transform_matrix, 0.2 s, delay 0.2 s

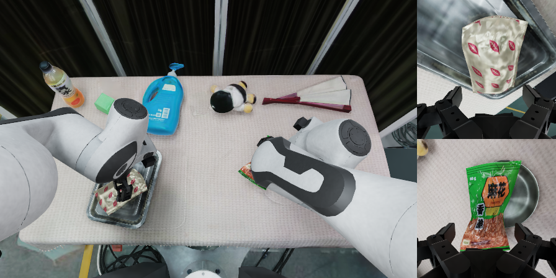R 412 -195 104, 15 21 -97, -54 -80 -26, 85. L 323 267 78, -33 34 -88, -81 -59 7, 85. Camera 181 -10 849, 36 1 -93, 4 -100 1
right matrix: 0.828 -0.541 0.150 0.412 -0.561 -0.801 0.210 -0.195 0.007 -0.258 -0.966 0.104; gripper: 0.085
left matrix: 0.495 -0.805 -0.327 0.323 -0.731 -0.589 0.345 0.267 -0.470 0.068 -0.880 0.078; gripper: 0.085

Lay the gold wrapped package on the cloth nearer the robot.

right matrix: 0.836 -0.532 0.137 0.418 -0.549 -0.813 0.192 -0.190 0.010 -0.235 -0.972 0.065
left matrix: 0.495 -0.805 -0.327 0.322 -0.732 -0.589 0.343 0.266 -0.469 0.070 -0.881 0.044
